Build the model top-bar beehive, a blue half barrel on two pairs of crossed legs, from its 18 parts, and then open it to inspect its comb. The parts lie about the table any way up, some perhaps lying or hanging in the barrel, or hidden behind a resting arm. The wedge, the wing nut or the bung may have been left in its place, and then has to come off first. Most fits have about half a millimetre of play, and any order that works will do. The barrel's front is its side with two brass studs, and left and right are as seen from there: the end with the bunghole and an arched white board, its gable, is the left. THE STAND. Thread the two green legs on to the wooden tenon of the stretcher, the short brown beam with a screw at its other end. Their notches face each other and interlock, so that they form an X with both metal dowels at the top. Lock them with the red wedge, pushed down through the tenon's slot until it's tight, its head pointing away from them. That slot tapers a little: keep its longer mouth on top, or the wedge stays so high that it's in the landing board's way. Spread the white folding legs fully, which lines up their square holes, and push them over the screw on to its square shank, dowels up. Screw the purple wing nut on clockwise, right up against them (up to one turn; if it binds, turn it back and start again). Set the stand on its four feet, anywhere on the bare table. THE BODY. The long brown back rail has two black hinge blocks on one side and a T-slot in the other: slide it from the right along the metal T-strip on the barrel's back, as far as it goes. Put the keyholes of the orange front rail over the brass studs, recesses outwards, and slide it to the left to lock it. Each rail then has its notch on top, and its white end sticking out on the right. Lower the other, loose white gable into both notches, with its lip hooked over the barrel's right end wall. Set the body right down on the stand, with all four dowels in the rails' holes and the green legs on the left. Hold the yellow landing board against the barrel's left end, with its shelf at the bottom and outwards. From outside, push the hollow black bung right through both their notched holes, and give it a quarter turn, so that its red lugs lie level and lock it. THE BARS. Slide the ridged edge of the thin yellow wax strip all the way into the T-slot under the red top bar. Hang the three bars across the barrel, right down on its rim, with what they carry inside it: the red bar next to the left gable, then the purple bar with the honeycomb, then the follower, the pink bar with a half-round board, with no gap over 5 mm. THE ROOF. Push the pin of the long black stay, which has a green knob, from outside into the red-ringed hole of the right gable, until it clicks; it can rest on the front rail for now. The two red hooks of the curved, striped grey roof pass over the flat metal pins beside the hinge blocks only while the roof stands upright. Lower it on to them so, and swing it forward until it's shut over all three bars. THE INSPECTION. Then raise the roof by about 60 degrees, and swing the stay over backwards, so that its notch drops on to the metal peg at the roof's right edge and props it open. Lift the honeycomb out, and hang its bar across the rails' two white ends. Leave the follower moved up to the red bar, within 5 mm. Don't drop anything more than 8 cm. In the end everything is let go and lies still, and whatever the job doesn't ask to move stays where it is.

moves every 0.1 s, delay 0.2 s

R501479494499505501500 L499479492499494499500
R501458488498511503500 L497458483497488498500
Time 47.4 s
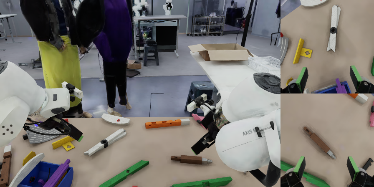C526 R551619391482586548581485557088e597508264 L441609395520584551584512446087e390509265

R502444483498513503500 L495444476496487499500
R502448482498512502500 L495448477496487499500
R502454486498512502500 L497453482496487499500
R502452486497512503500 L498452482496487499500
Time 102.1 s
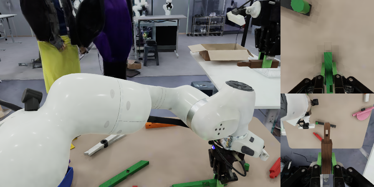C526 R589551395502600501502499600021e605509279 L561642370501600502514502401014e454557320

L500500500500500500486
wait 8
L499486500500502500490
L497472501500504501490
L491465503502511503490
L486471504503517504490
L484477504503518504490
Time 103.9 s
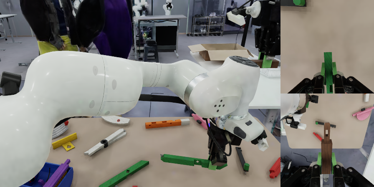C526 R589551395502600501502499600021e605509279 L552622374494599509478508403014e449546317

L479477506503518504490
L479478506503518504490
L480478506503518504490
L479479506503518504490
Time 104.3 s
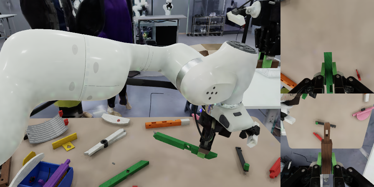C526 R589551395502600501502499600021e605509279 L544612376491598516452510413014e443538315

L478478506504518504490
L478479507504518504490
L479480506503518504490
L479480507503518504490
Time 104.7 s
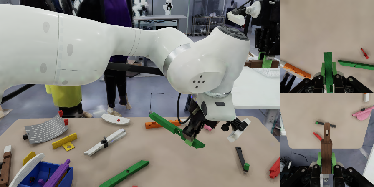C526 R589551395502600501502499600021e605509279 L535602379489597524430510429014e435529311

L478480507503518504490
L478480506504518503490
L479480506504518503490
R486504500497501501490 L482483506503515503490
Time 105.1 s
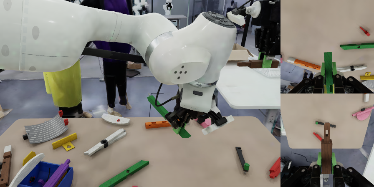C526 R589551395502600501502499600021e605509279 L526593383491595531413507451014e427522307

R471509499494502502490 L485485505502513503490
R464510500492503501490 L488487504502512503490
R466508501493503501490 L487487503502512502490
R468506500493503502490 L487486503502512502490
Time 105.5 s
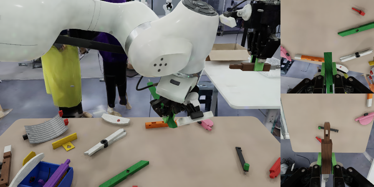C526 R579554394499600494504506600021e601509283 L519586385493593537405504470014e420516301

R469507499493503502490 L487486504502512502490
R467509500493503501490 L488486504502512503490
R466509500493502502490 L489485503502512503490
R467507500493502502490 L489485504502512502490
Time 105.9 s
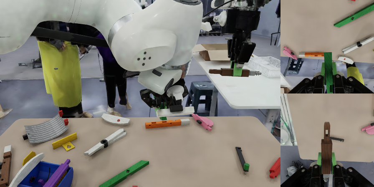C526 R566558394496599484508516598021e593510290 L514580387496591541401501488014e415513296

R468507500493503502490 L490484504502512502490
R467508501493503502490 L492485504502512502490
R470508500493502502490 L494485503502511502490
R483505501495501501490 L496491502501507501490
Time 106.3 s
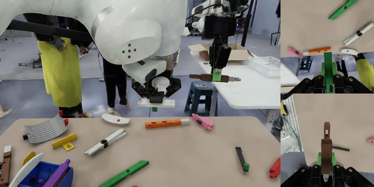C526 R551561393492596475511526596021e586513297 L510573389500590544400497506014e411511291

R486503501496501500490 L501496500500504501490
R486502500497502501490 L507498499500503501490
R484504500497502501490 L509497499500503500490
R488504500497501500490 L506496500
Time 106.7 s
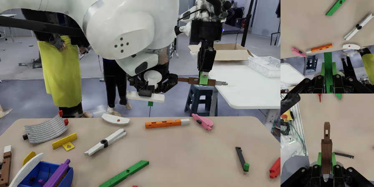C526 R544563393490595469512532594021e581516302 L509571389502589545401495514014e410510289

R491502500497501500490 L504497500500502500490
R491501501 L505498500
R493502501498500501490 L505499500
R494502500 L504499500500501501490
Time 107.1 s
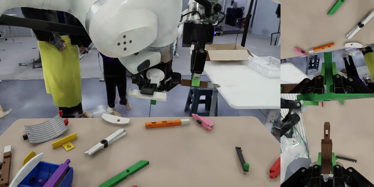C526 R539565393489594467513535593021e579517305 L511570389502589546401495516014e411511290

R494502501498501500490 L504498500
R493502501 L504498499501502500490
R496501500 L503499500
hold
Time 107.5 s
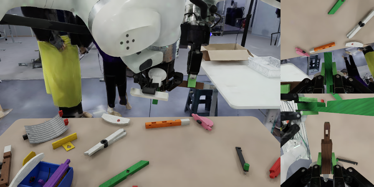C526 R536565393488593465513536592021e578518306 L512569389502589546402494517014e411511291

hold
hold
hold
hold
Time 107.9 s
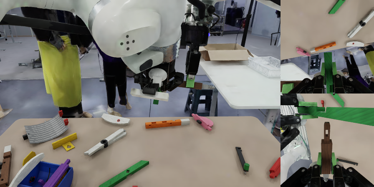C526 R536565393488593465514537592021e578519307 L513569389503589546402494518014e411511291

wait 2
L503500500499500501490
L506500501
L508499501
L508500501
L506500499
L507501498
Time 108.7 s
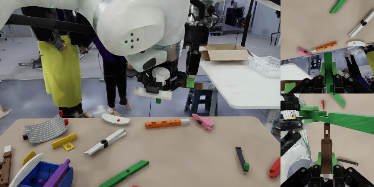C526 R536565393488593465514537592021e578519307 L515569389503589546402494518014e413512293

L507501499
L505500499
L502500500
hold
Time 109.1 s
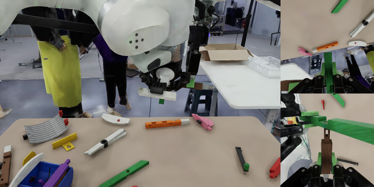C526 R536565393489593464514537592021e578519307 L517569389503589546402493518014e414512294

hold
L504501499
L509501498
L512501498
L510501498
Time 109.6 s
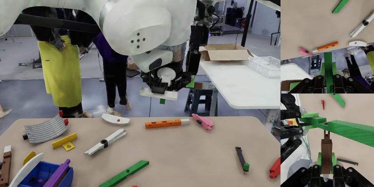C526 R536565393489593465514537592021e578519307 L518569389503589546402493518014e414513295

L506500499
L505500499
L507500499
L507501499
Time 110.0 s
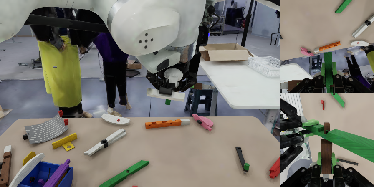C526 R536566393488593465514537592021e578519307 L521570388502589545402493518014e416514296

L506501499
L505500499
L504500499
hold
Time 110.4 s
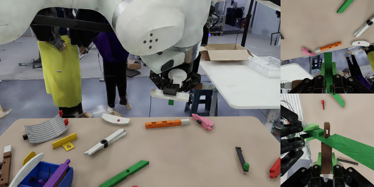C526 R536566393488593465514537592021e578519307 L524570388502589545402493518014e417514298

hold
hold
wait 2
L501500499500500500514
L501500500500500500512
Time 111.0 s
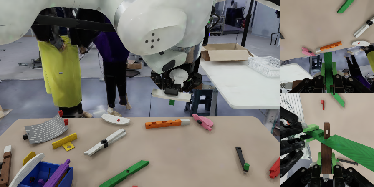C526 R537566393489593465514537592021e578519307 L524570388502589545402493518014e418515298

L501500500500500500512
L498501501
R502500501 L497500501
L497500501
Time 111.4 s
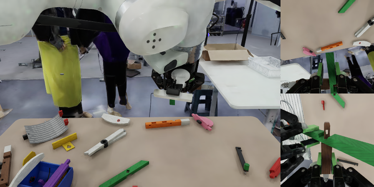C526 R536565393488593465514537592021e577519307 L525570387503589545402494518026e418515298

L497500501
L497500501
L497500501
L498500500
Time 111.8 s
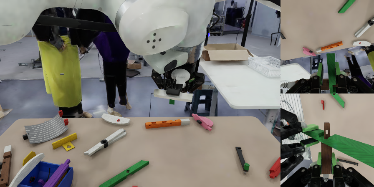C526 R536565393488593465514537592021e578519307 L525570388502589545402493518026e418515298

hold
L498500500
hold
L498492496
L499484492
L499478488
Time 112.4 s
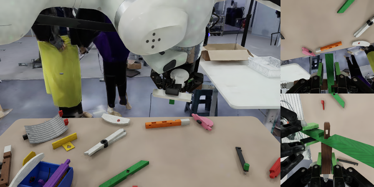C526 R536565393488593465514537592021e578519307 L524569388502589546402493518026e418514297

L500479488
L500490494
L500498498
L501503500
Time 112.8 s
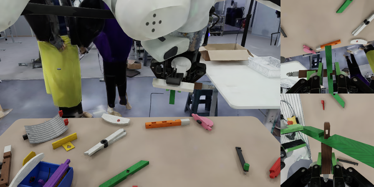C526 R536565393488593465514537592021e578519307 L524561383502589546402493518026e417514295

L501501501
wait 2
L491503500499493498500
L480505500498485496500
L472506499498482496500
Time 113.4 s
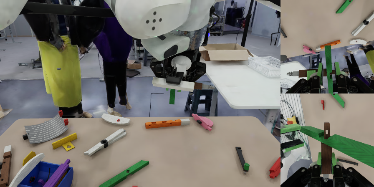C526 R536565393488593465514537592021e578519307 L523562383501589545401494513026e416513294

L473505498499483496500
L474507497498483496500
L474507498498482495500
L474507498498482495500
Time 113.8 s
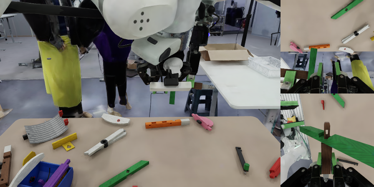C526 R536565393488593465514537592021e578519307 L511564383495590542401501487026e413512291

L474507497499483496500
L476508496498483496505
L477508497498483496505
L477509498498483496507
